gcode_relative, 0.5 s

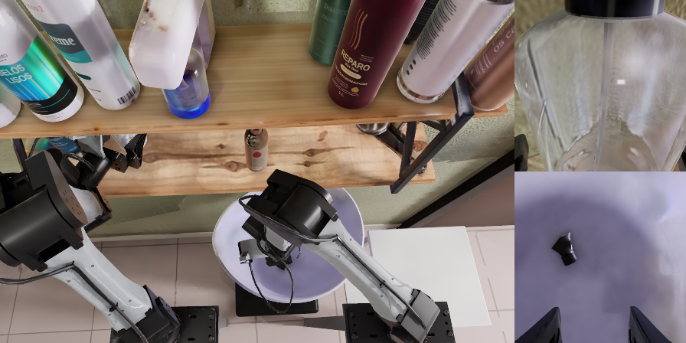R 211 -1 -277, 16 5 -99, 97 20 16, 45. L 415 342 72, 91 -38 -14, -38 -92 2, 98. Camera 12 50 783, 38 -1 -93, -2 -100 0

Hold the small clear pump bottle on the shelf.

T1 G91 G1 X-1.0 Y-0.6 Z-0.1 A0.0 B0.0 C0.0 S44.8
T2 G91 G1 X5.3 Y-4.1 Z0.3 A0.0 B0.0 C-0.1 S43.4
